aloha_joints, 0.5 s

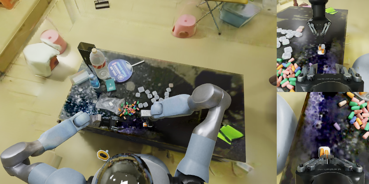R joints -136 -67 60 103 73 -20 -9, 370 -95 32, -1 20 -98, 100 1 0, 3. L joints 14 -28 52 -99 -37 -3 40, 346 60 92, 0 -82 -57, -100 1 0, 49. Camera 71 -37 1253, 41 -1 -91, -3 -100 -1
[0.251, -0.493, 0.912, -1.722, -0.644, -0.047, 0.696, 0.47, -2.379, -1.172, 1.041, 1.796, 1.275, -0.349, -0.161, 0.03]

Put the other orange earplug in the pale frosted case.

[0.251, -0.493, 0.912, -1.722, -0.644, -0.047, 0.696, 0.48, -2.414, -1.187, 1.045, 1.769, 1.275, -0.341, -0.151, 0.01]
